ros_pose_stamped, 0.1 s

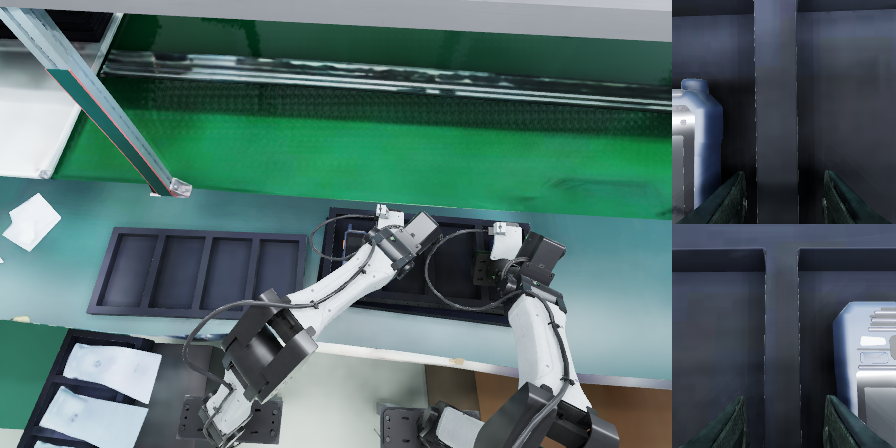R 353 -329 90, 59 -3 -81, -3 -100 1, 39. L 360 -95 77, 41 0 -91, -4 -100 -2, 39. Camera 76 11 837, 42 0 -91, 5 -100 2
right_pose: {position: {x: 0.3530, y: -0.3290, z: 0.0901}, orientation: {x: 0.951, y: -0.011, z: 0.309, w: 0.011}}
right_gripper: {position: 0.0385}
left_pose: {position: {x: 0.3603, y: -0.0948, z: 0.0768}, orientation: {x: -0.977, y: 0.020, z: -0.210, w: 0.004}}
left_gripper: {position: 0.0390}

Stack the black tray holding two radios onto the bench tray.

right_pose: {position: {x: 0.3499, y: -0.3292, z: 0.0639}, orientation: {x: 0.957, y: -0.014, z: 0.291, w: 0.002}}
right_gripper: {position: 0.0380}
left_pose: {position: {x: 0.3594, y: -0.0939, z: 0.0612}, orientation: {x: -0.978, y: 0.019, z: -0.207, w: 0.006}}
left_gripper: {position: 0.0382}
